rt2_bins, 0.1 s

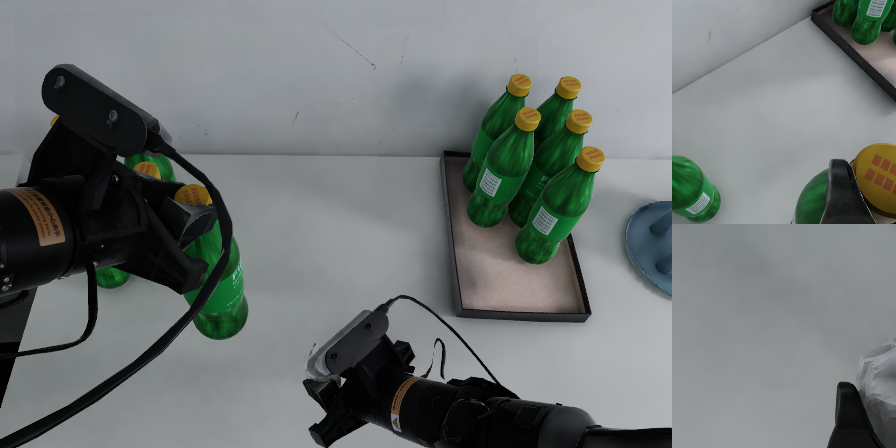R 219 -35 87, 44 56 -70, 69 -71 -13, 33. L 263 80 358, 60 -48 -64, -63 -77 -1, 28. Camera 2 -8 721, 56 -6 -83, -4 -100 5

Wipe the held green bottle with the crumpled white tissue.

0 127 134 142 141 108 134 188 128 128 128 128 128 128 255
